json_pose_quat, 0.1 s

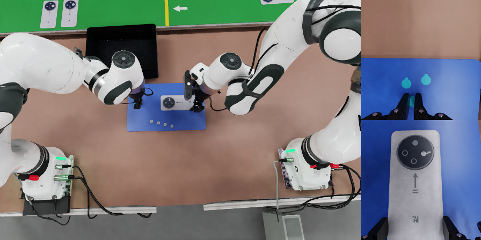R 256 -76 9, 0 33 -94, 100 1 0, 73. L 263 157 20, 1 2 -100, 100 0 1, 11. Camera -158 -8 1029, 31 -1 -95, -4 -100 0
{"right": {"position": [0.256, -0.076, 0.009], "rotation": [0.120, -0.694, -0.700, -0.119], "gripper": 0.073}, "left": {"position": [0.263, 0.157, 0.020], "rotation": [0.002, -0.706, -0.708, -0.012], "gripper": 0.011}}

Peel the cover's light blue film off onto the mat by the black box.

{"right": {"gripper": 0.060}, "left": {"position": [0.258, 0.161, 0.018], "rotation": [0.005, -0.707, -0.707, 0.001], "gripper": 0.026}}
